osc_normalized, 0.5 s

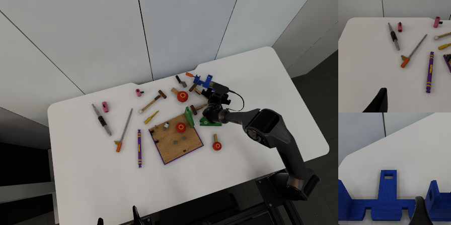R 491 -255 58, 63 -61 -49, -69 -72 2, 55. L 122 307 298, 88 -4 -47, -2 -100 5, 100. Camera 197 119 916, 29 -10 -95, -33 -94 0

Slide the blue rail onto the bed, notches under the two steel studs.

[0.054, -0.054, -0.040, 0.000, 0.000, 0.000, -0.07, 0.000, 0.000, 0.000, 0.000, 0.000, 0.000, -1.00]
